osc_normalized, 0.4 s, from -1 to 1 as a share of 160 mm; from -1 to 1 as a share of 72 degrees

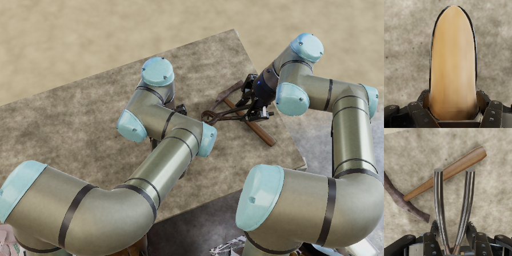R 572 -126 130, -6 42 -90, -99 -14 0, 42. L 549 101 76, 0 1 -100, 27 -96 -1, 69. Camera -120 42 1461, 44 -2 -90, -4 -100 0

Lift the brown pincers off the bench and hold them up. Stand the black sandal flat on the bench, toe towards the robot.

[0.002, -0.002, 0.003, 0.000, 0.000, 0.000, 0.96, -0.008, -0.002, -0.146, -0.001, 0.004, -0.003, 0.34]
